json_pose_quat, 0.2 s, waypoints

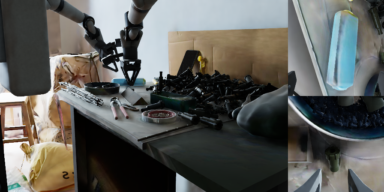R 408 166 40, 0 -1 -100, 36 93 -1, 29. L 471 383 88, 30 -68 -67, -34 -73 59, 89. Camera -178 -750 210, 57 80 -20, 82 -58 0
{"right": {"position": [0.408, 0.166, 0.040], "rotation": [0.002, 0.184, 0.983, -0.004], "gripper": 0.029}, "left": {"position": [0.471, 0.383, 0.088], "rotation": [0.350, 0.907, -0.106, 0.209], "gripper": 0.089}}

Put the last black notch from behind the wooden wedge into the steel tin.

{"right": {"position": [0.409, 0.163, 0.036], "rotation": [0.001, 0.138, 0.990, -0.004], "gripper": 0.024}, "left": {"rotation": [0.350, 0.906, -0.113, 0.211]}}
